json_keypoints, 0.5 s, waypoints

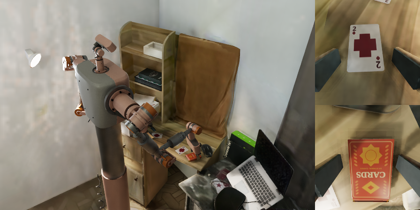R 521 -265 26, 23 -5 -97, -25 -97 -1, 78. L 414 106 21, 46 -49 -74, -74 -68 -1, 74. Camera -549 -1267 1438, 49 67 -56, 81 -59 0
{"right": {"points": [493.6, -259.1, 142.4, 533.5, -217.7, 26.2, 509.5, -312.7, 25.4]}, "left": {"points": [358.9, 164.4, 110.0, 379.1, 74.1, 20.2, 448.5, 137.8, 21.2]}}

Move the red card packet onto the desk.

{"right": {"points": [494.1, -261.2, 134.4, 533.7, -220.3, 18.0, 510.3, -315.5, 17.8]}, "left": {"points": [359.2, 162.5, 104.8, 380.5, 72.4, 15.4, 448.7, 135.8, 16.3]}}
